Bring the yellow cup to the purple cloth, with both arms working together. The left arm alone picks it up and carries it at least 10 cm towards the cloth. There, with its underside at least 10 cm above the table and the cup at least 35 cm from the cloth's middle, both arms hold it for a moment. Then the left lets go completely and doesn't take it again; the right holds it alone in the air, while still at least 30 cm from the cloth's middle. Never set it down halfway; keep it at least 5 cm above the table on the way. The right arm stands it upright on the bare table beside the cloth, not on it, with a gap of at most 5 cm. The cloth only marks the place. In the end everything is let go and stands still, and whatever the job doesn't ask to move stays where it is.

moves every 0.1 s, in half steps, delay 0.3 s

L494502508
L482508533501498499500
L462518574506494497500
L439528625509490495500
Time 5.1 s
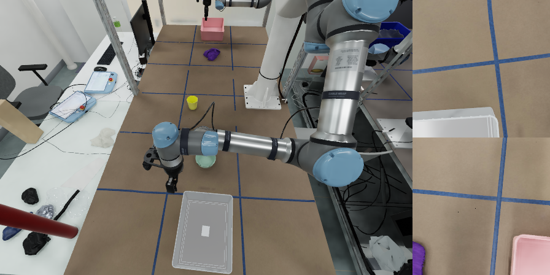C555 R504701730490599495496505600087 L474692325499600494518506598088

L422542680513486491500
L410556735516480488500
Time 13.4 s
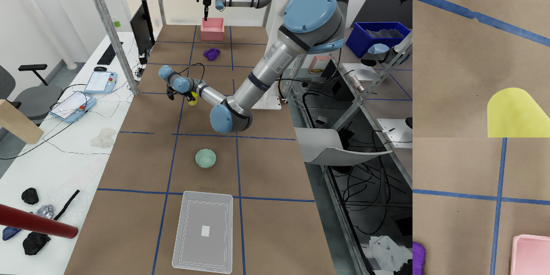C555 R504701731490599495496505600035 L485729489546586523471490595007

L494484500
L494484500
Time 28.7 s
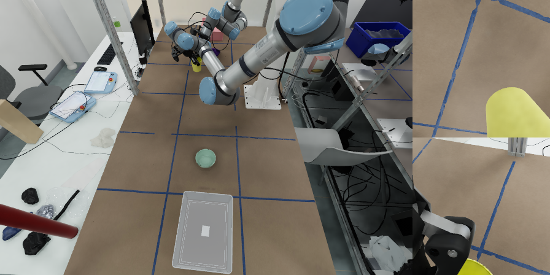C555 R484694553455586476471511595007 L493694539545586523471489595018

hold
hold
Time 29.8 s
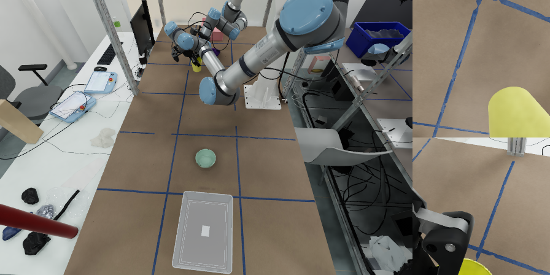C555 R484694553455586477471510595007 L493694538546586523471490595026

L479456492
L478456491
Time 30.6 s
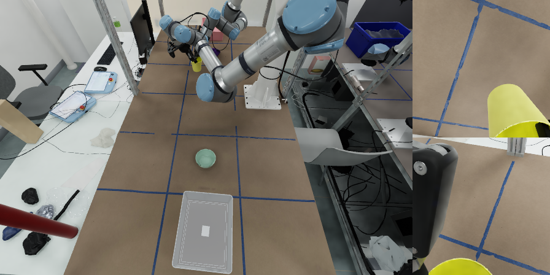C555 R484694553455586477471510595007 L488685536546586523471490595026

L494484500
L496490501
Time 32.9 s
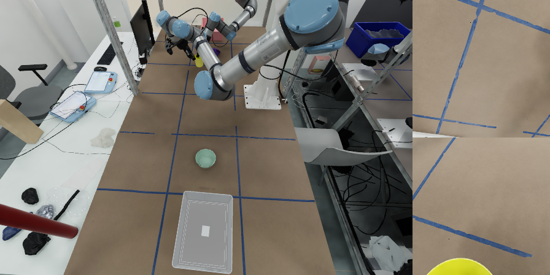C555 R488720608454586476471511595007 L485680535545586523471489595026

R571516664
R550510612
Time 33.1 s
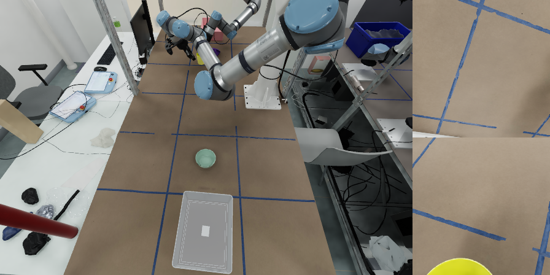C555 R492722621454586476471511595007 L485680535545586523471490595026

R532506569
R517504536
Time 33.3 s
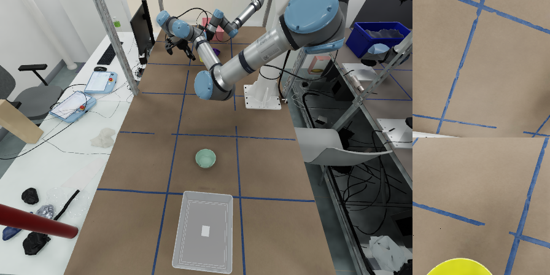C555 R496724633454586476471511595007 L485680535545586523471490595026

R509502519
R504502510
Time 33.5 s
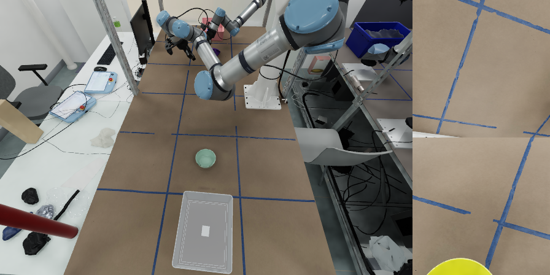C555 R500725641454586476471511595007 L485680535545586523471490595026

R503502506
R501502504
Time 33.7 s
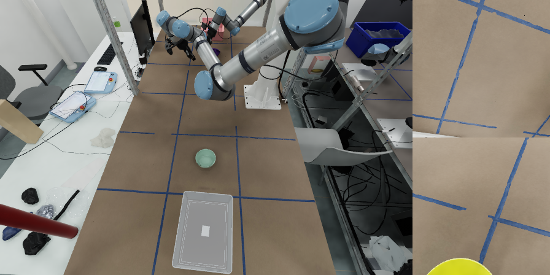C555 R501725643454586476471511595007 L485680535545586523471490595026

hold
hold
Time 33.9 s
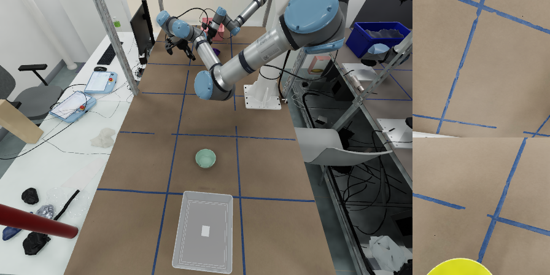C555 R501725644454586476471511595007 L485680535545586523471490595026

hold
hold
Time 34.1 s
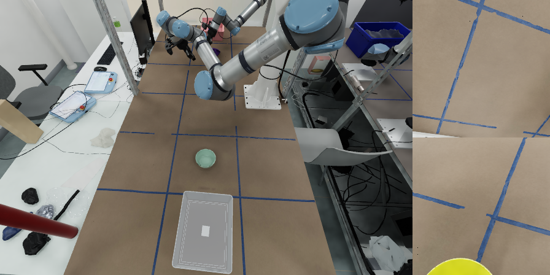C555 R501725644454586477471511595007 L485680535545586523471490595026

hold
R499510499
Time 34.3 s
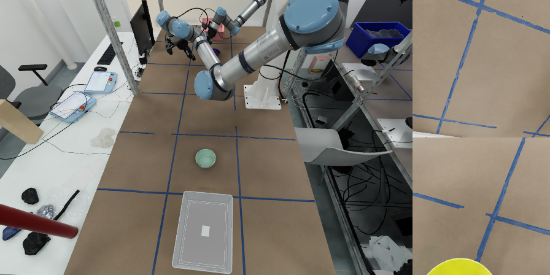C555 R501725644455586477471510595007 L485680535545586523471490595026

R499522499
R499534499
R500542497
R500540497
R500542497
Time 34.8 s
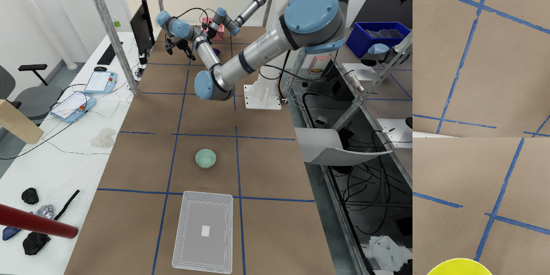C555 R501726645455586477471510595007 L485680535545586523471490595026

R500544497
R500546497
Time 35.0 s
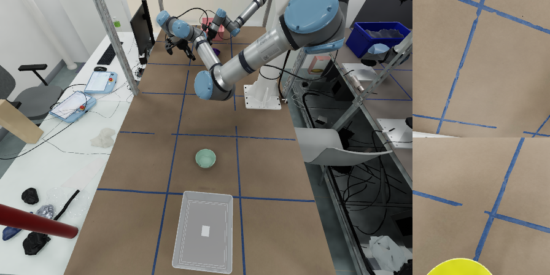C555 R501728645455586477471510595007 L485680535545586523471490595026

R500548497
R502544496
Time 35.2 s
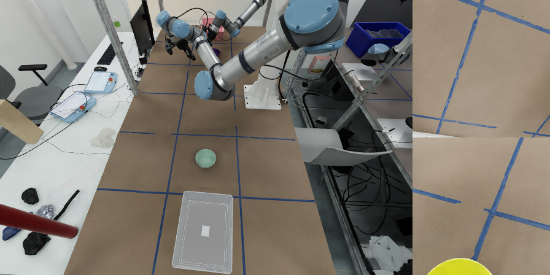C555 R501731645455586477471510595007 L485680535545586523471490595026

R502538496
R502532496
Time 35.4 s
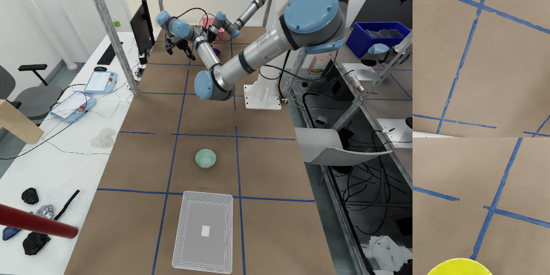C555 R501734645455586477471510595007 L485680535545586523471490595026

R500526497
R500520497
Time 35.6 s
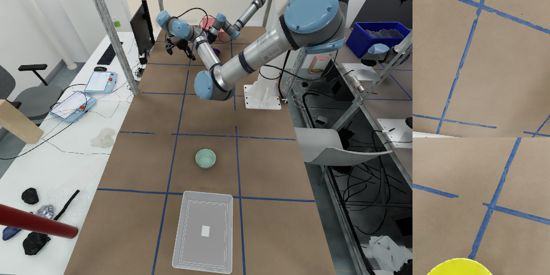C555 R501736645455586477471510595007 L485680535545586523471490595026

R500514497500500500519
R500508497500500500519
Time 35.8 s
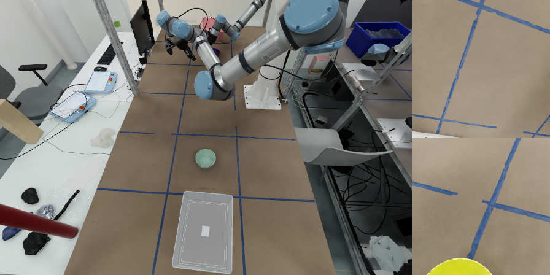C555 R501738645455586477471510595007 L485680535545586523471490595026

R500506497499500499519
R500502497499500499519
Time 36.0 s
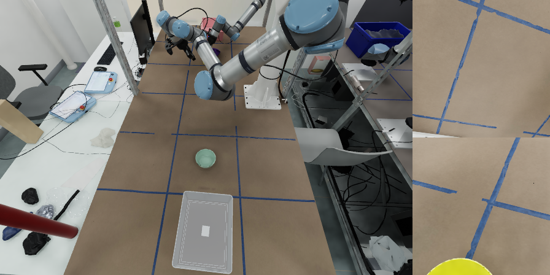C555 R501740645455586477471510595007 L485680535545586523471490595026

R499502496499500499509
hold
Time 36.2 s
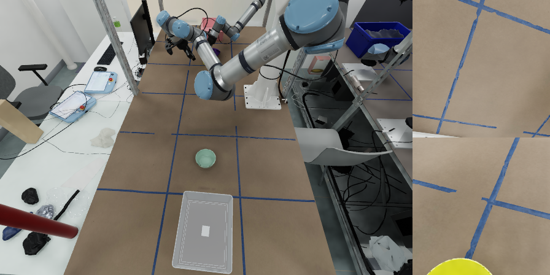C555 R501740645455586477471510595012 L485680535545586523471490595026

hold
hold
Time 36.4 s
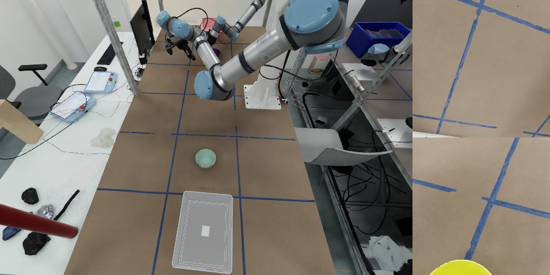C555 R501741644455586477471510595026 L485680535545586523471490595026

hold
hold
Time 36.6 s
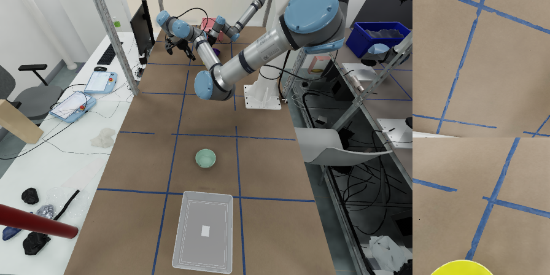C555 R501741644455586477471511595026 L485680535545586523471490595026

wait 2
R506488503
R510478505
R512466507
R515460508
R517456509
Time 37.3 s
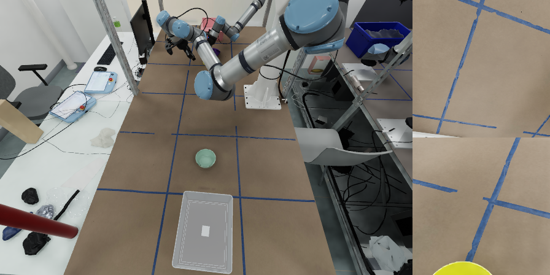C555 R501740644455586476471511595026 L485680535545586523471490595026

R517456509
R517456509
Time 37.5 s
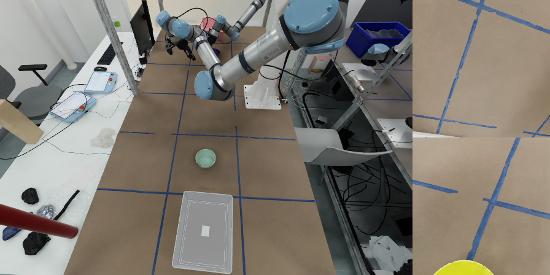C555 R502739644455586477471511595026 L485680535545586523471490595026

R517454509
R517454509
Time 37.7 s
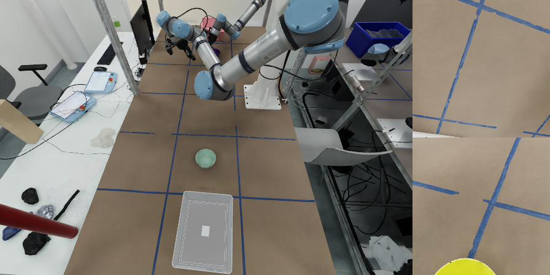C555 R503736645455586477471511595026 L485680535545586523471490595026

R518454508
R518452508
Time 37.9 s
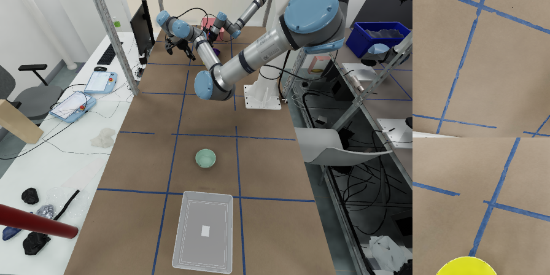C555 R504733646455586477471511595026 L485680535545586523471490595026

R518454508
R514466506
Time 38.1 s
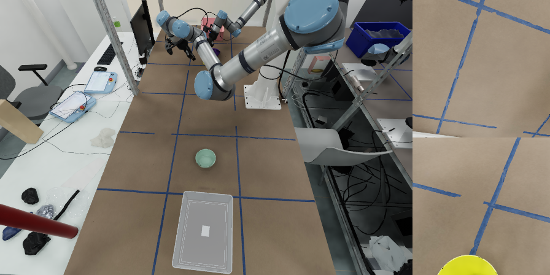C555 R505731646455586477471511595026 L485680535545586523471490595026

R510476505
R506488503
